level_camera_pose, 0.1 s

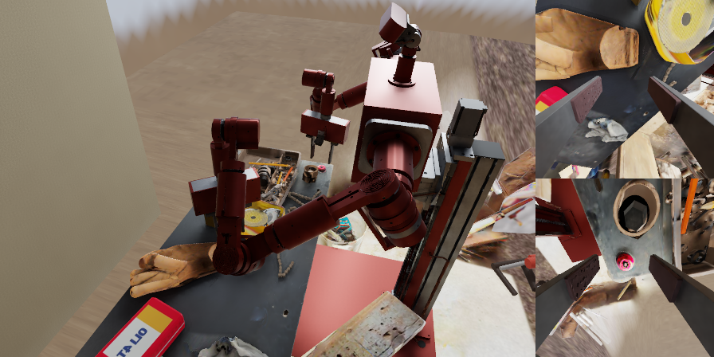R 194 793 1113, -1 100 1, -87 -1 50, 63. L -103 708 669, 1 100 -1, 94 -1 33, 59. Camera 865, 0 63 78, 100 1 0
R548698528499600501413499550063 L474677417501600499594499533059

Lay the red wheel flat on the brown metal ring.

R550702530499600501416499555062 L474677417501600499594499533060
